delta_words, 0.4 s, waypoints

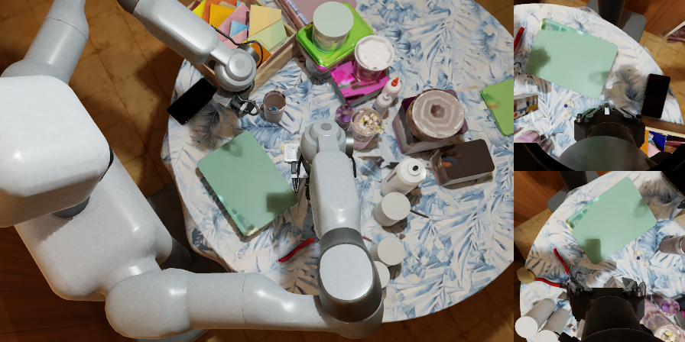R 137 1230 324, 0 100 -1, -1 1 100, 89. L -51 1260 524, -1 100 -1, -83 0 56, 11. Camera 1393, 0 96 27, 100 0 0

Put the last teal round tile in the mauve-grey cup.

R right 5 up 13 near 114 tipaway 1 ccw 14 open 1 L right 89 up 2 away 51 tipaway 1 ccw 5 tipright 1 close 5
